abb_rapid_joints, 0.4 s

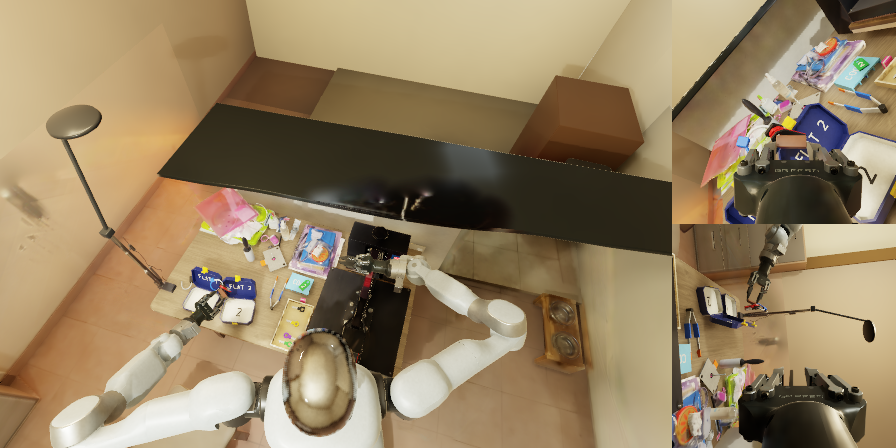R joints 20 30 -85 94 -23 40 30, 489 -68 338, 21 98 -4, 10 2 99, 29. L joints -6 16 90 -105 -21 -23 -6, 427 430 177, 83 -36 -42, -56 -51 -66, 42. Camera -101 -20 1455, 56 -2 -83, -2 -100 1
T_ROB_R: MoveAbsJ [19.7,29.7,-84.8,94.1,-23.3,40.2,30.1], vmax, fine, tool0;
T_ROB_R: g_MoveTo 28.7;
T_ROB_L: MoveAbsJ [-6.5,15.5,90.3,-105.0,-21.4,-23.0,-6.1], vmax, fine, tool0;
T_ROB_L: g_MoveTo 42.5;

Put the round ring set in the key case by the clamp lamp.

T_ROB_R: MoveAbsJ [21.6,30.2,-87.7,94.0,-23.1,39.8,31.7], vmax, fine, tool0;
T_ROB_R: g_MoveTo 29.4;
T_ROB_L: MoveAbsJ [-2.7,16.7,83.0,-104.2,-39.4,-14.3,5.8], vmax, fine, tool0;
T_ROB_L: g_MoveTo 30.5;
